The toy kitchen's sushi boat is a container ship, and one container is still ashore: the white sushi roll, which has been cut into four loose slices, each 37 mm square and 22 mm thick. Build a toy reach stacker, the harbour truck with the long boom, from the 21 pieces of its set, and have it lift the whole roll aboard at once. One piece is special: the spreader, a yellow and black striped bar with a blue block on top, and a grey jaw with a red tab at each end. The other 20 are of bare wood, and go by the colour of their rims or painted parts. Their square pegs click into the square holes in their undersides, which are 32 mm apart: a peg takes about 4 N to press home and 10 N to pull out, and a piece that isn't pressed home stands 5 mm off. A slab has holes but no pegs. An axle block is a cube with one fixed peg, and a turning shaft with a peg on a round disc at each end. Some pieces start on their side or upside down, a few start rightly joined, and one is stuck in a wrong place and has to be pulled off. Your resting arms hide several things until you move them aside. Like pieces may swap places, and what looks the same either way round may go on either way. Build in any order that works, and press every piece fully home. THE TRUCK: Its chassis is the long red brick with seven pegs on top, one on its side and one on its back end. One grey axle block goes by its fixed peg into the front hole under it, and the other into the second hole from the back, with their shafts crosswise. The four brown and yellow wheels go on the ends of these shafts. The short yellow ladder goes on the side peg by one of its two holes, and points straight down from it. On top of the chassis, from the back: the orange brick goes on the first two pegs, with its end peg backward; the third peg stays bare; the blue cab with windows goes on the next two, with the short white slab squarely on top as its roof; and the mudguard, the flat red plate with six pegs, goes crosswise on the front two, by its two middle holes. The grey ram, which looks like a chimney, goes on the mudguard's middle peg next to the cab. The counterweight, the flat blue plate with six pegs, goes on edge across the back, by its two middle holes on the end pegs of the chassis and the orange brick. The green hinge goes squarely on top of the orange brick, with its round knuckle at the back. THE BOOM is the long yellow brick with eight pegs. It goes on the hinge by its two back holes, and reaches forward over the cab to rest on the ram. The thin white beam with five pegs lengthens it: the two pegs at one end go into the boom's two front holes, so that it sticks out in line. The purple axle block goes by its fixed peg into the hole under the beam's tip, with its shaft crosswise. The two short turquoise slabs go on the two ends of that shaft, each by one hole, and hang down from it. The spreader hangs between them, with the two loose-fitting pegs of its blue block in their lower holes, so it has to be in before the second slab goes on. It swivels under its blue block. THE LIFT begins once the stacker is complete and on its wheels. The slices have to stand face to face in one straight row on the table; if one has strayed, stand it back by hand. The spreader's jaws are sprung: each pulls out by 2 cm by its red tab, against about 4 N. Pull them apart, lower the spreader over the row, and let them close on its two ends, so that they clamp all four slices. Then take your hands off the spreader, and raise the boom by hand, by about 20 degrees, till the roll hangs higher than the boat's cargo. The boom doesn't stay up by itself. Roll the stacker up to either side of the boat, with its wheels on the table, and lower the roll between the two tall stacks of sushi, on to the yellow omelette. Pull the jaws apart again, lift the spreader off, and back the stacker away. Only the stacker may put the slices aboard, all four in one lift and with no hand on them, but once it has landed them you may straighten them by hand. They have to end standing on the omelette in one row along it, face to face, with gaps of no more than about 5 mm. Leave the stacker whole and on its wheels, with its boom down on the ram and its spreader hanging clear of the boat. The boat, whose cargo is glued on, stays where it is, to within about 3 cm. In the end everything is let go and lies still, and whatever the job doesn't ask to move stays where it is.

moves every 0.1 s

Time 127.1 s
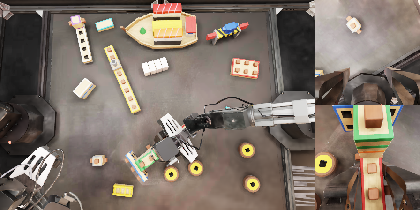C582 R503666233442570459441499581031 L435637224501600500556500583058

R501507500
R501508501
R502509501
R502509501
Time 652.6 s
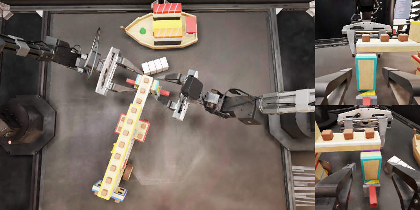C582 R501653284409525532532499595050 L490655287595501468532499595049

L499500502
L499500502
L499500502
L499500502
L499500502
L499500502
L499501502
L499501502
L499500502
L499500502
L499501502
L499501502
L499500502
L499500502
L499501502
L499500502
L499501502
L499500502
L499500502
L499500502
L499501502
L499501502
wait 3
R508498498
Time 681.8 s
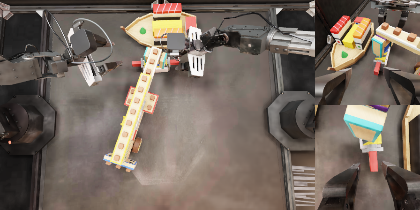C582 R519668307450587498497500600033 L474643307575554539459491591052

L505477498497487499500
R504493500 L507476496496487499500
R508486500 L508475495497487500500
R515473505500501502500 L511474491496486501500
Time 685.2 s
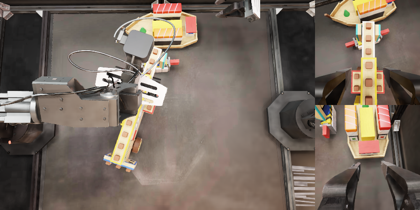C582 R547642341430571498497500600033 L494630284516587547405502530052

hold
hold
hold
hold
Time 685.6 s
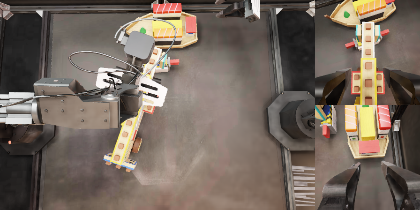C582 R547642341430571498497500600033 L494630284516586548405501531052

hold
L501506502
L502512505
L502516505
L501516507
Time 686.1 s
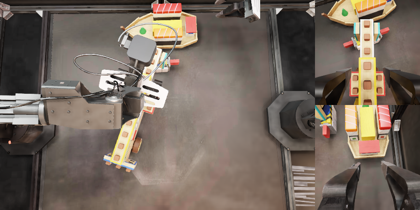C582 R547642341430571498497500600033 L495634284517586548405501532052

L501514507
L500511507
L500509506
L500509506
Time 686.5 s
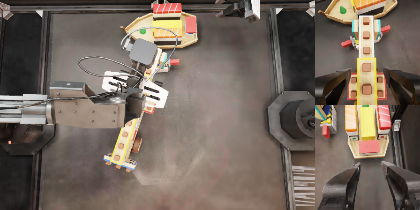C582 R547642341430571498497500600033 L495638285517586548405501532052

L499509506
L499509505
L499507505
L499504505
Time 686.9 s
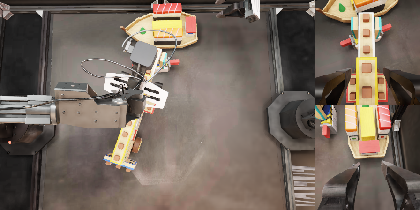C582 R547642341430571498497500600033 L495641285517586548405501532052

L499502505
L499500506
L499500505
L499500504
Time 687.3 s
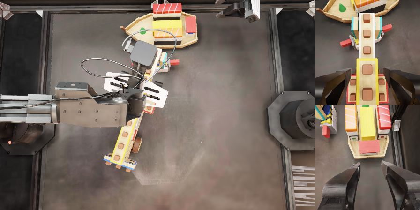C582 R547642341430571498497500600033 L495641285517586548405501531052

L500500503
L500500503
L499500503
L499499503
L500499503
L500499503
L500499503
L500499503
L500499503
L500499502
L500499502
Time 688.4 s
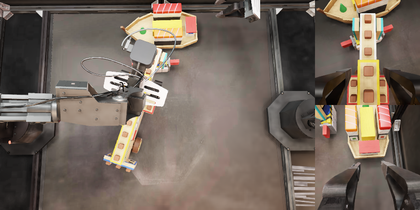C582 R547642341430571498497500600033 L495642286516586548405501531052

hold
hold
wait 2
L500499500500500500460
L500500500500500501460
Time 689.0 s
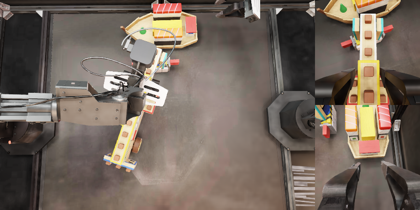C582 R547642341430571498497500600033 L495642286516586548405501531035

L500499500500500500462
L500499500500500500469
L500499500500500500469
L500499500500500500469
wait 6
L500495499502500499490
L500492499503500499490
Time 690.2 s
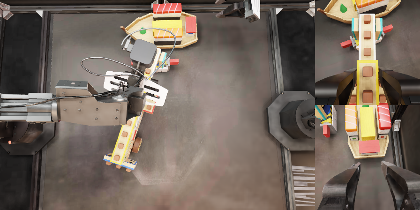C582 R547642341430571498497500600033 L495642286516586549405500530031

L500487499506500498490
L501482497508501497490
L502477495509502496490
L501473495510503496490
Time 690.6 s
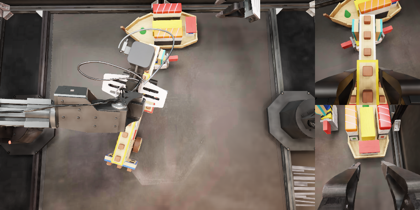C582 R547642341430571498497500600033 L494639286516582555404499528031

L501471495511503495490
L501469495511503495490
L501470497511503495490
L501470499511502495490
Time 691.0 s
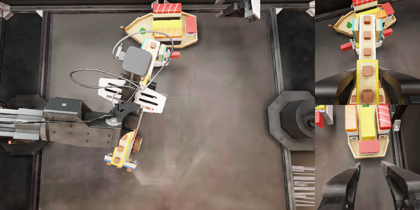C582 R547642341430571498497500600033 L495632285519575564404499529031

L503471504511502495490
L504472508510502495490
L505474512510502495490
L505475513509502495490
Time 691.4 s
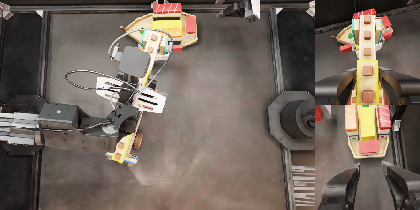C582 R547642341430571498497500600033 L495626287521568571405499530031

L505477512508501496490
L505479512507501496490
L504482509505501497490
L503486506503501497490
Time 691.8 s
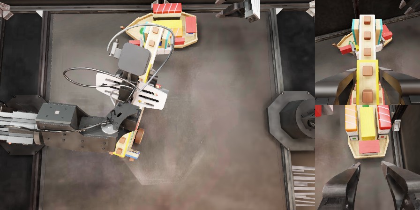C582 R547642341430571498497500600033 L496623290522564574405499530031

L502488504502501498490
L501489503502501498490
L502489502502501498490
L502489502
L502489503502501498490
L501489503
L502489502502501498490
L502489503502501498490
L502489502502501498490
L503488507502501497490
L505486511503501497490
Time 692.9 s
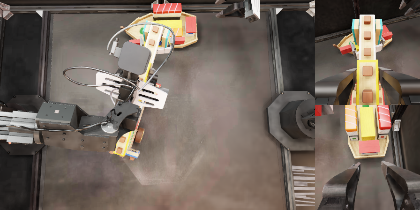C582 R547642341430571498497500600033 L496623290522563574405499530031

L507486518504501497490
L509485523504501497490
L511487525503501498490
L512489527503501498490
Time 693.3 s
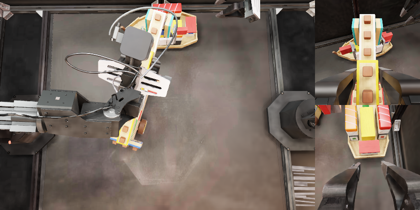C582 R547642341430571498497500600033 L498621298523562575405499530031

L513491528503501498490
L513492529502501498490
L513493528
L512493526
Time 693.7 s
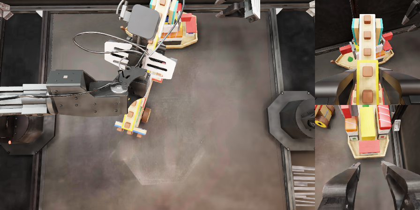C582 R547642341430571498497500600033 L501621307523561576404500530031

L510494518
L509493514
L509493512
L508493512
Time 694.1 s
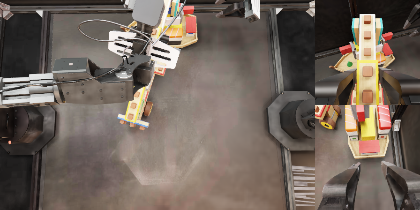C582 R547642341430571498497500600033 L503621312523561576404499529031

L507493510
L506493507
L506493506
L506493506
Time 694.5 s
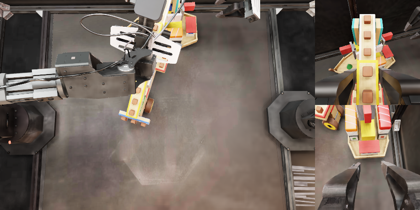C582 R547642341430571498497500600033 L504621315523561576404499529031

L507493508502502499490
L506493508
L505493505
L504493503
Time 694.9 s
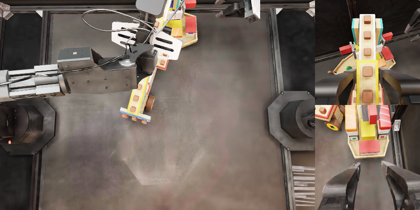C582 R547642341430571498497500600033 L504621317523561576404500530031

L504493501
L504493501
L504493501
L504493501
L504493501
L504493501
L504493501
L503494501
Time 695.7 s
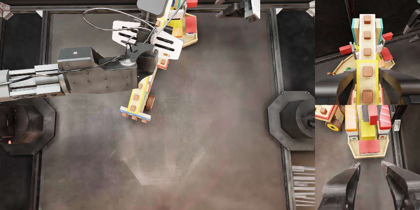C582 R547642341430571498497500600033 L505620317524560576405499531031

L502496500
L501496500
L501496499
L501496500
L500498498499500499490
L500500498
L500504497497501500490
L500506497495501501490
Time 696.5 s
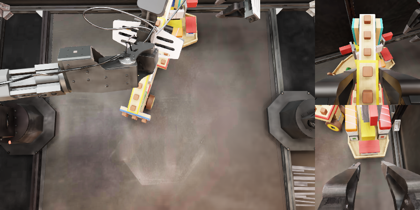C582 R547642341430571498497500600033 L505621317524561575405499531031

L500508497494500501490
L500509497495500501490
L500508498495500501490
L500508498495500501490
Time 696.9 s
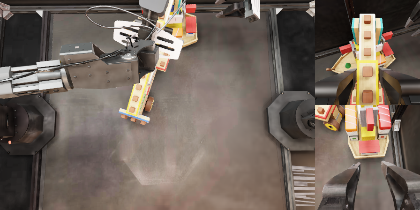C582 R547642341430571498497500600033 L505624317523566571405499531031

L501507498496500501490
L501507499496500501490
L501507499496500501490
L500506499496500500490
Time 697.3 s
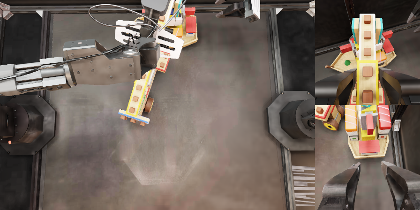C582 R547642341430571498497500600033 L505626317522569569405499531031

L501505498497500500490
L500505498497500500490
L500503498
L500502498
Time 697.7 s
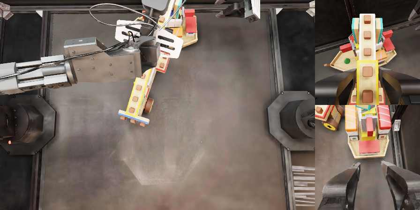C582 R547642341430571498497500600033 L505627317522571567405500531031

hold
L501501498
hold
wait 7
L500501500499500500490
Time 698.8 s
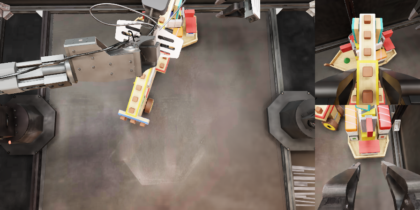C582 R547642341430571498497500600033 L505628317522571567405500531031

L500502500
L501504501498500501490
L501505502497499501490
L500505503497499501490
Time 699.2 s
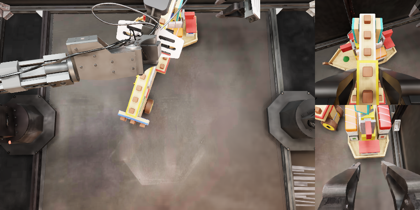C582 R547642341430571498497500600033 L505629317521573564405500532031

L500506503497499501490
L500505503497499501490
L499505502497499501490
L499504502
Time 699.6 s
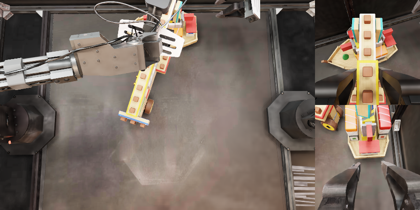C582 R547642341430571498497500600033 L505631317520576562405500531031

L499504501498500501490
L499503501
L499503501
L500502501
